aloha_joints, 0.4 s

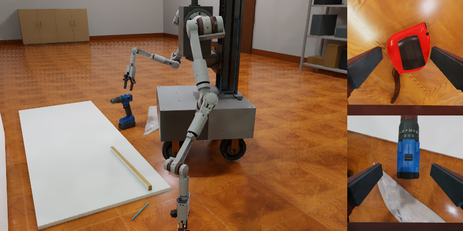R joints 110 -58 -88 -89 41 98 -36, 503 -466 319, 21 16 -97, 59 -81 -1, 78. L joints -83 -54 75 -37 -50 52 66, 217 872 34, 0 0 -100, -28 -96 0, 77. Torso joints 129. Base. Camera 352 1911 960, -8 -94 -34, -100 9 0
[-1.447, -0.934, 1.315, -0.637, -0.876, 0.900, 1.150, 0.99, 1.922, -1.014, -1.533, -1.548, 0.710, 1.718, -0.633, 1.00, 0.129, 0.000, 0.000, 0.000]

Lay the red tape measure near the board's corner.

[-1.537, -0.935, 1.359, -0.480, -0.911, 0.839, 1.230, 1.00, 1.922, -1.014, -1.533, -1.548, 0.710, 1.718, -0.633, 1.00, 0.129, 0.000, 0.000, 0.000]
